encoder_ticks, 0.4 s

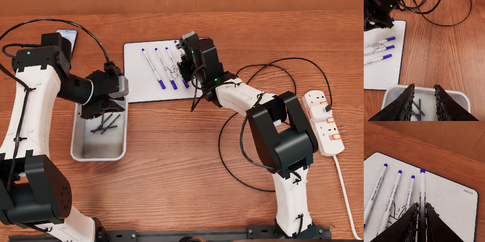R joints 26 127 80 12 0 -5, 537 1 74, 75 35 -56, 46 -88 7, 8. L joints 5 101 88 -79 40 92, 325 170 197, 3 -64 -77, -100 -7 1, 23. Camera 7 24 905, 35 -1 -93, -3 -100 0
2344,3498,2962,2190,2043,1993,8,2105,3197,3053,1148,2499,3097,23

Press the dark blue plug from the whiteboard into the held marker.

2334,3562,2990,2212,2042,2050,2,2105,3197,3053,1148,2499,3097,24
